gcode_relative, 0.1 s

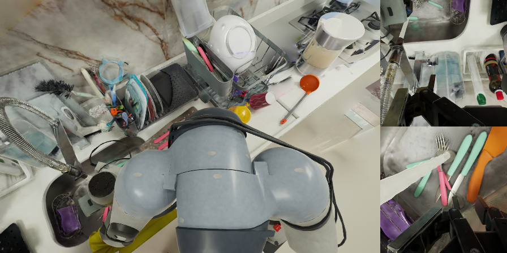R 379 186 178, 14 24 -96, -67 -69 -28, 28. L 346 352 594, 48 2 -88, 2 100 3, 88. Camera 131 -47 1014, 36 -26 -90, -58 -81 0

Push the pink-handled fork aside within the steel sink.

T1 G91 G1 X-0.4 Y10.5 Z-6.7 A-0.9 B0.1 C0.8 S28.2
T2 G91 G1 X0.0 Y0.0 Z0.0 A0.0 B0.0 C0.0 S87.7
